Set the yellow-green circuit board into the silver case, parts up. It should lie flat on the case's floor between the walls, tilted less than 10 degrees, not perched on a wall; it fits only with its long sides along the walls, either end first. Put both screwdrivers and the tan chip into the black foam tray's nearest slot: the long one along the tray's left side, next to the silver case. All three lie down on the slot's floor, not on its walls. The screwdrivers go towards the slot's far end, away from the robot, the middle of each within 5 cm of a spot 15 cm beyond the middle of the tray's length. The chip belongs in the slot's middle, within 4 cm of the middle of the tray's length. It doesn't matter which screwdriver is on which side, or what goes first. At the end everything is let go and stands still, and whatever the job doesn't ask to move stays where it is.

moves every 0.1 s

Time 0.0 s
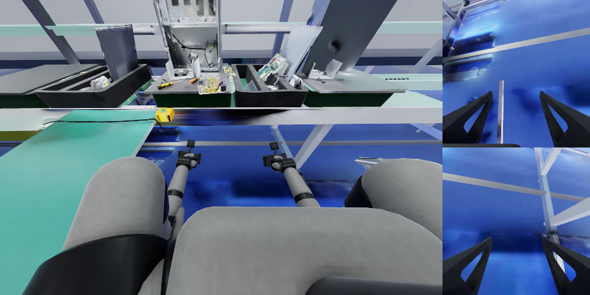C546 R581660382510569572598483503090e573603265 L447657386491567574598519494089e454602269

R502479490500497503500 L504484487493500496500 B500500502
R505460478498495507500 L507469473486499493500
R510451473498494507500 L507458471485499492500
R512455470497495506500 L505460469484499492500
R506458470497494507500 L506461472485500492500
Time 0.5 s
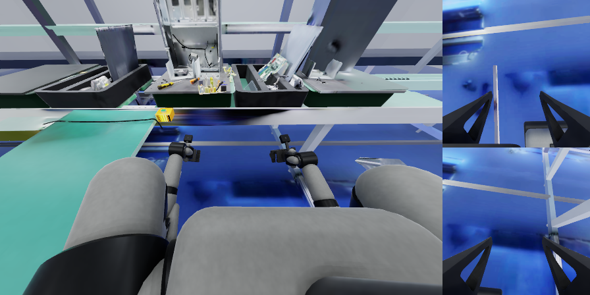C546 R582637372496569572599494512090e581602256 L451642373500585553600504493089e450601269

R505456472498494508500 L505458479488500493500
R504462478499494505500 L503460488494500497500
R502470482501494502500 L504464493
R500473484501493501500 L499466495
R502472484501493501500 L495466495
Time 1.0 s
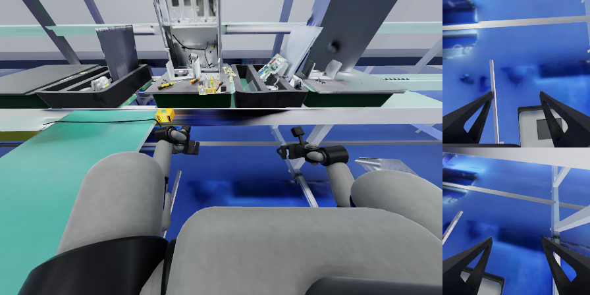C546 R587620361482567572597500524090e593600246 L458626365506588547600498492089e450597270

R502467485502494501500 L497463497502501501500
R501476491501496501500 L499473497499499501500
R500477491500496501500e509464486 L499473496498498501500
R501471487501495501500 L498468496500500501500
R504477490501497500500 L500475496498499501500
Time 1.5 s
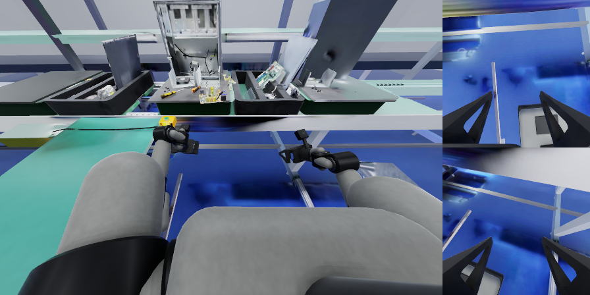C545 R586616360475564573595500532090e597595242 L457621367506587549600498492089e449595271

R500476491501496501500 L500472496498498502500
R500471487501494502500 L499468496501500501500
R504477491501497500500 L501475496498499501500
R500475491501496500500e508462488 L501473496497498501500
R499471487501495501500e509460486 L500468496500500500500
